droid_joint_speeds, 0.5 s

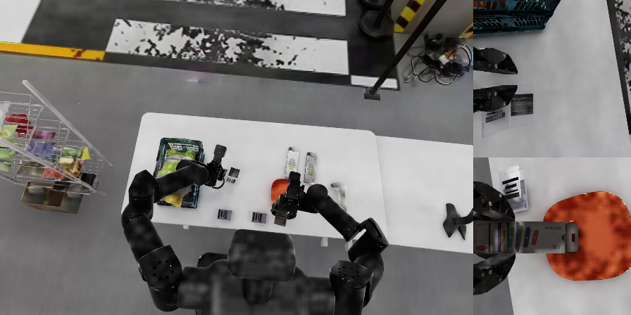R joints -37 -37 60 -86 -139 37 -81, 320 -147 75, -18 4 -98, -20 -98 0, 53. L joints -68 37 -99 -80 106 26 34, 519 158 73, 41 -11 -90, -23 -97 1, 19. Camera 36 59 1457, 37 2 -93, 8 -100 1

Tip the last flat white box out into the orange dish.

[-0.11, -0.01, 0.13, 0.06, -0.11, 0.00, 0.03, 0.56, 0.00, 0.00, 0.00, 0.00, 0.00, 0.00, 0.00, 0.79]
